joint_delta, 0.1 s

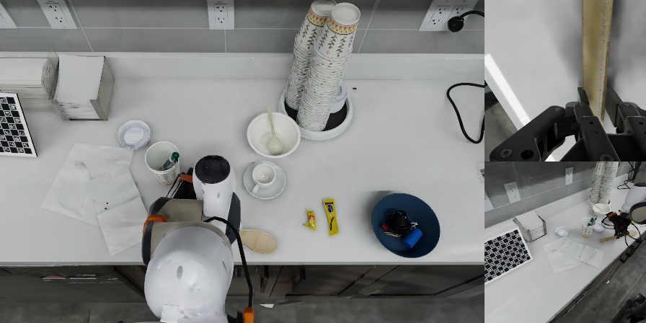R joints 6 5 -9 -143 -1 150 112, 472 -21 18, 0 1 -100, 91 -41 0, 23. Camera 122 -73 1075, 46 -1 -89, 0 -100 1

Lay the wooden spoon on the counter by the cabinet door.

R500516499518498500511514
